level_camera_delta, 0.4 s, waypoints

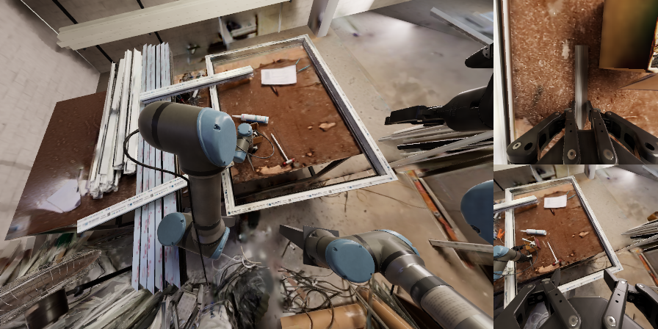R 401 337 240, 7 87 48, 99 -1 -12, 87. L -55 891 410, 0 100 1, 95 -1 32, 25. Camera 904, -7 93 36, 100 8 0

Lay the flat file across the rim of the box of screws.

R500500500500500500501 L504356517500523500475
